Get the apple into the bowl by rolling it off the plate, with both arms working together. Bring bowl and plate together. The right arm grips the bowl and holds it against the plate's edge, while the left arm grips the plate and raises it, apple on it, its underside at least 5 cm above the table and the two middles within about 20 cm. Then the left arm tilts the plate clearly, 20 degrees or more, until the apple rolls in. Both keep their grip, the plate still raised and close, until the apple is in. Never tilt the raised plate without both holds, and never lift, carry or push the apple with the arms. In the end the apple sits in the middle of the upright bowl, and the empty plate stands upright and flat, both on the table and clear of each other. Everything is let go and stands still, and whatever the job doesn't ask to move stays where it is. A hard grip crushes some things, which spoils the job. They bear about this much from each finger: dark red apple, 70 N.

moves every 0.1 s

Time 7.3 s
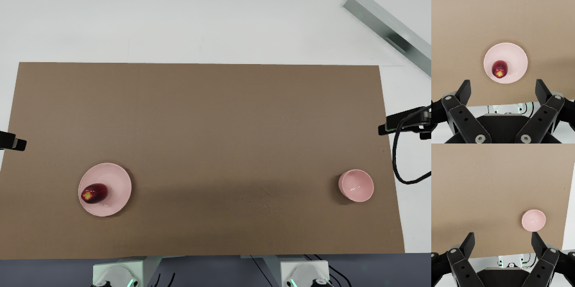C581 R601598272500600499599500488088e602554157 L396595264501600496600499493088e398554152

R509510494500500501495 L494513497499501496495
R519520489500500502495 L489525494499502492495
R519520488501499503495 L489525494499502492495
R523525483501499504492 L486530492500502489492
R523526478502499505492 L487532489500502488492
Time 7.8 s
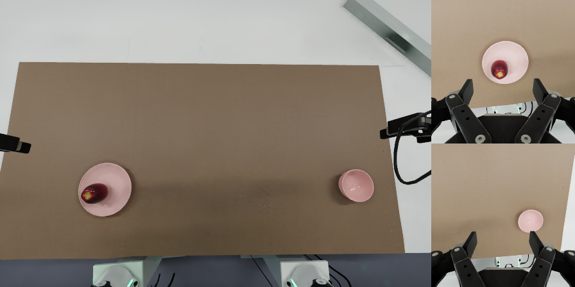C581 R607604271499600497599500488082e603554156 L393602264506600493599493492082e397554152

R524528475503499506492 L486535487501503486492
R526531473503498506492 L485538484501503486492
R526533471503498507492 L485539482501503485493
R525533472503498507493 L487538482501503485493
R524534472503499507491 L488538482501503485492
